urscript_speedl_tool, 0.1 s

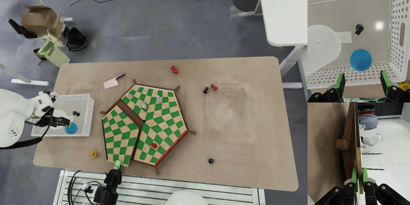R -306 789 28, 24 6 97, 1 -100 6, 8. L -585 751 201, 0 100 0, 100 0 -8, 67. Camera 853, -18 92 35, 98 19 0

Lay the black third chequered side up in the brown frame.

speedl(in_tool([-0.001, -0.009, 0.000, -0.04, 0.02, 0.01]), a=5) # right
rq_move(108) # right
speedl(in_tool([0.000, 0.000, 0.000, 0.00, 0.00, 0.00]), a=5) # left
rq_move(47) # left
